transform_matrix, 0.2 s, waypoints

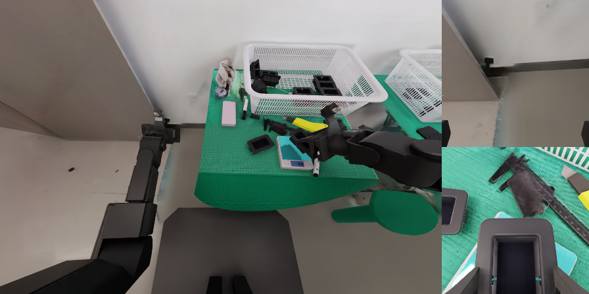R 461 -244 79, 60 33 -73, 48 -88 -1, 50. L 607 276 -49, 84 10 -54, 1 -99 -17, 99. Base. Camera 218 27 460, 50 0 -87, 0 -100 0
right matrix: 0.644 0.476 0.598 0.461 0.343 -0.879 0.330 -0.244 0.683 -0.008 -0.730 0.079; gripper: 0.050
left matrix: 0.547 0.010 0.837 0.607 -0.133 -0.986 0.099 0.276 0.827 -0.165 -0.538 -0.049; gripper: 0.099
base: 0.000 0.000 0.000

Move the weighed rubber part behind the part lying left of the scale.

right matrix: 0.644 0.477 0.598 0.461 0.343 -0.879 0.331 -0.244 0.683 -0.008 -0.730 0.080; gripper: 0.046
